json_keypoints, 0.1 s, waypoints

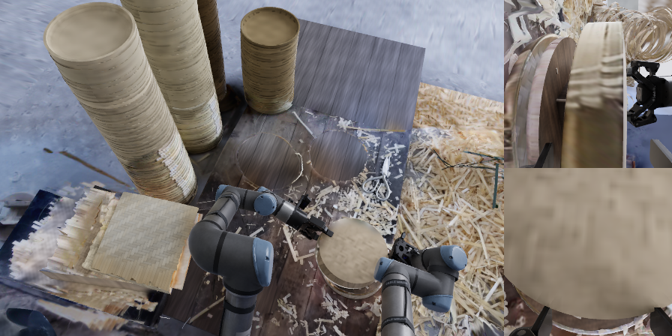R 544 -285 113, 6 42 -91, 99 -15 -1, 88. L 581 -68 107, -17 -97 -19, -3 -19 98, 88. Camera -38 14 1502, 50 18 -85, 35 -94 0
{"right": {"points": [537.2, -335.1, 222.1, 491.0, -276.9, 113.7, 597.4, -293.0, 113.1]}, "left": {"points": [602.2, 47.7, 130.3, 579.7, -78.5, 160.0, 582.9, -58.0, 54.4]}}

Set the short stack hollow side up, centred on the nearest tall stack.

{"right": {"points": [537.7, -338.1, 227.9, 490.4, -280.7, 119.5, 597.1, -295.1, 118.7]}, "left": {"points": [601.2, 36.3, 129.0, 578.8, -89.5, 160.1, 581.8, -70.1, 54.3]}}
